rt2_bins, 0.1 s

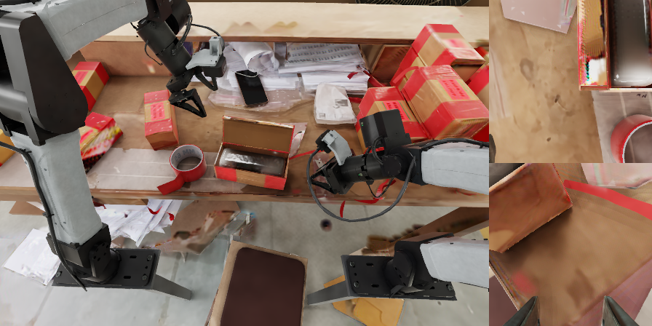R 225 -169 43, 29 56 -77, 73 -65 -20, 39. L 361 110 173, -9 -49 -87, -98 17 1, 97. Camera -82 1 553, 56 3 -83, 3 -100 -1

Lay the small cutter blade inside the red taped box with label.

0 129 125 129 119 135 118 157 128 128 128 128 128 128 1
